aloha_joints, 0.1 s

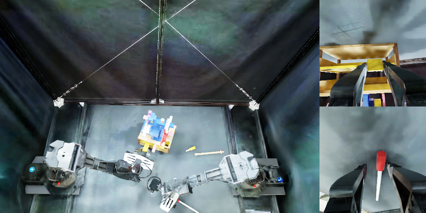R joints 11 25 9 10 66 36, -117 -96 22, -13 -20 -97, 87 -48 -2, 33. L joints -4 18 28 61 52 60, 125 63 56, 67 -22 -71, 31 95 0, 24. Camera -214 21 1231, 45 -3 -89, 0 -100 3
[-0.071, 0.308, 0.492, 1.071, 0.901, 1.044, 0.40, 0.192, 0.428, 0.149, 0.180, 1.154, 0.627, 0.55]

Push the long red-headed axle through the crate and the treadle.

[-0.071, 0.308, 0.492, 1.071, 0.901, 1.044, 0.21, 0.188, 0.443, 0.161, 0.176, 1.149, 0.624, 0.58]
